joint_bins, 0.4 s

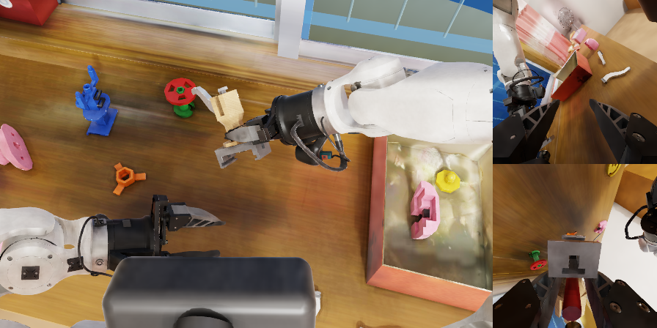R joints 25 -51 -53 -98 -59 -10 -32, 433 4 202, 9 84 -53, -72 43 55, 30. L joints -40 -15 83 -135 5 -20 8, 244 37 186, 18 -91 -36, -60 19 -78, 54. Camera 0 -25 854, 49 2 -87, 2 -100 -1

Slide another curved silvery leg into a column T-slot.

127 127 128 133 129 127 126 0 153 104 105 127 109 137 134 169
